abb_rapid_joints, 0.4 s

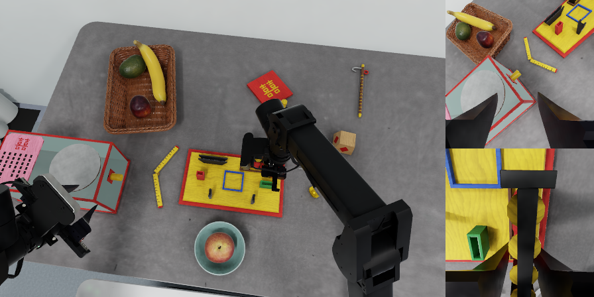R joints 27 134 114 -68 0 -62, 407 -101 35, 0 0 -100, 100 -1 0, 27. L joints 8 48 53 -56 16 49, 234 288 211, 62 -18 -76, -60 -73 -32, 49. Camera 144 5 765, 38 4 -92, 11 -99 0
T_ROB_R: MoveAbsJ [27.1,134.1,113.6,-68.2,0.2,-62.2], vmax, fine, tool0;
T_ROB_R: g_MoveTo 27.2;
T_ROB_L: MoveAbsJ [8.2,47.8,52.7,-56.3,16.4,48.9], vmax, fine, tool0;
T_ROB_L: g_MoveTo 49.0;

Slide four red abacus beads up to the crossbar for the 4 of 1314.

T_ROB_R: MoveAbsJ [28.1,135.6,116.0,-70.2,2.6,-61.2], vmax, fine, tool0;
T_ROB_R: g_MoveTo 26.0;
T_ROB_L: g_MoveTo 49.6;
